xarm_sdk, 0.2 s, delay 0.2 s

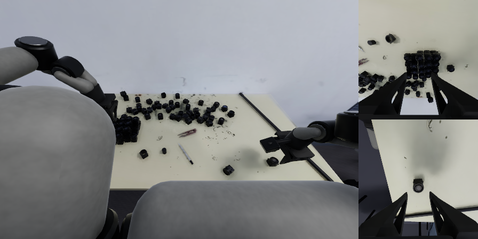R 299 -324 61, 0 0 -100, 100 9 0, 49. L 397 332 170, 0 0 -100, 0 100 0, 54. Base. Camera 64 62 510, 69 0 -72, 0 -100 0
right.set_servo_cartesian([299.4, -324.1, 60.6, -179.8, 0.0, 94.9])
right.set_gripper_position(458)
left.set_servo_cartesian([397.2, 332.3, 169.9, -179.8, -0.2, -179.9])
left.set_gripper_position(510)
base.move(0.0, 0.0, 0.0)

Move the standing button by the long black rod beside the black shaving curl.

right.set_servo_cartesian([299.1, -324.3, 51.9, -179.8, 0.1, 94.9])
right.set_gripper_position(465)
left.set_servo_cartesian([397.3, 332.6, 169.8, -179.8, -0.2, -179.8])
left.set_gripper_position(516)
base.move(-0.1, 0.0, 0.0)
